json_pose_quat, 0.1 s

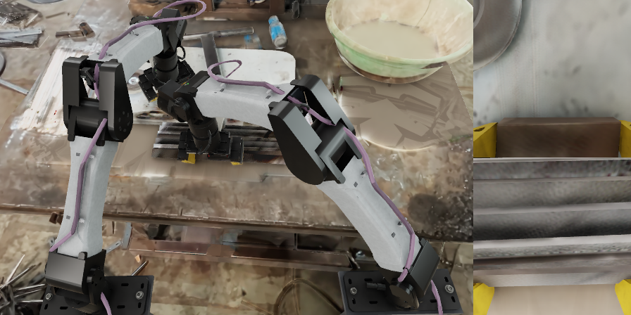R 311 71 14, 8 -3 -100, -9 -100 3, 94. L 539 200 32, 28 17 -95, 53 -85 0, 87. Camera -139 -13 687, 56 3 -83, -1 -100 -5
{"right": {"position": [0.311, 0.071, 0.014], "rotation": [0.015, 0.998, -0.047, 0.043], "gripper": 0.094}, "left": {"position": [0.539, 0.200, 0.032], "rotation": [0.045, -0.949, -0.270, -0.158], "gripper": 0.087}}

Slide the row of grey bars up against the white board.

{"right": {"position": [0.340, 0.062, 0.011], "rotation": [0.022, 0.994, -0.065, 0.084]}, "left": {"position": [0.545, 0.210, 0.032], "rotation": [0.062, -0.940, -0.284, -0.179], "gripper": 0.072}}
